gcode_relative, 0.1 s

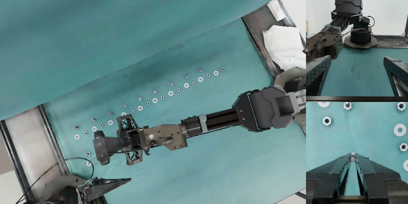R 127 196 63, 9 43 -90, 98 -18 1, 3. L 8 183 307, 3 -100 3, -100 -3 0, 62. Camera 136 75 760, 10 -5 -99, -42 -91 0

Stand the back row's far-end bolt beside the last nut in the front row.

T1 G91 G1 X0.0 Y-0.3 Z-2.2 A0.0 B0.0 C0.0 S0.0
